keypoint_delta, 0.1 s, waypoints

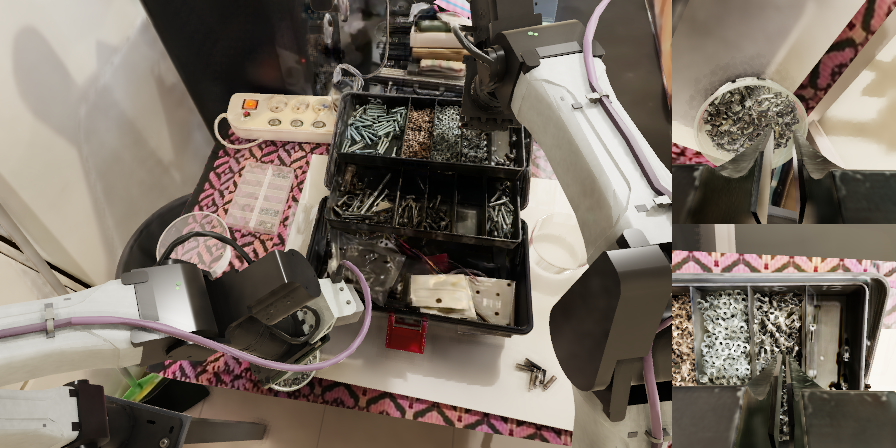R 168 500 422, 13 80 58, 98 -1 -20, 4. L -124 580 86, 38 92 -3, 42 -21 -88, 16. Camera 646, -10 88 46, 99 11 0

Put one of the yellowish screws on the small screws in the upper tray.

R500494499504499502495499504 L498502499496501503500500495
